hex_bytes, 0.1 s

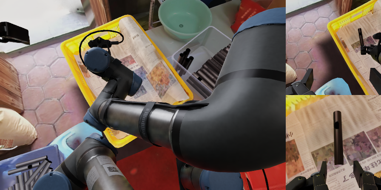R -160 679 428, -12 87 48, 99 7 13, 44. L -321 334 281, -5 87 48, 100 2 6, 88. Camera 760, 3 92 38, 100 -3 0

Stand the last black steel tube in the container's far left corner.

7E880187B8008008007DB800800800800800800000
